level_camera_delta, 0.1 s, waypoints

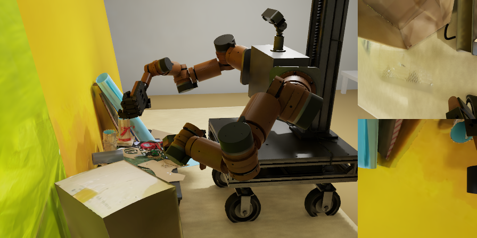R -312 654 1890, -90 39 22, 31 18 94, 0, tips -99 -88 132, -87 -97 130, -43 -75 98, -38 -90 41, -19 -109 35. L 55 752 1470, 32 90 -31, -73 44 52, 151, tips -96 47 167, -183 207 114, -158 228 109, -37 91 42, -19 109 34. Camera 911, 0 34 94, 100 0 0

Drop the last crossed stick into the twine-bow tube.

R484493516505502508500t500501501i501500501m500500500r500500501l500500500 L500500500499501500499t501499500i500500499m500500499r500500500l500500501
